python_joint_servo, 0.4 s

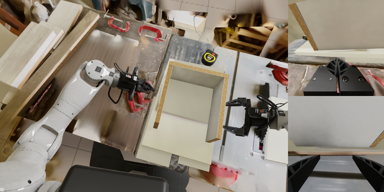R joints -5 -20 -49 -64 71 -44 67, 343 -338 29, 8 84 -53, 100 -10 0, 89. L joints 68 -65 -60 -78 -5 0 -67, 414 -15 28, 4 -90 -44, -99 1 -11, 0. Camera 107 -28 801, 33 5 -94, 15 -99 0
right.servo_j([-0.080, -0.352, -0.858, -1.115, 1.246, -0.768, 1.167])
right.gripper.move(0.089)
left.servo_j([1.192, -1.138, -1.046, -1.364, -0.079, 0.003, -1.177])
left.gripper.move(0.000)

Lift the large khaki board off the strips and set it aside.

right.servo_j([-0.141, -0.395, -0.855, -1.077, 1.266, -0.803, 1.141])
left.servo_j([1.193, -1.160, -1.030, -1.322, -0.063, -0.030, -1.160])
